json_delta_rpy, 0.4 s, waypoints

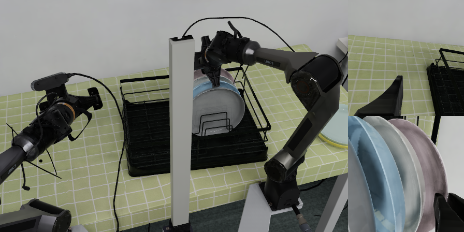R 343 -198 209, 66 -10 -75, 75 1 66, 8. L 264 184 237, 86 -25 -45, -14 -96 26, 100. Camera -600 168 957, 70 -20 -68, -27 -96 0

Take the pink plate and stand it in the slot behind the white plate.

{"right": {"position": {"x": -2.7, "y": -3.4, "z": -9.0}, "rotation": {"roll": -0.2, "pitch": 1.7, "yaw": -1.0}, "grip": 0.05}, "left": {"position": {"x": 0.0, "y": 0.0, "z": -0.1}, "grip": 1.00}}
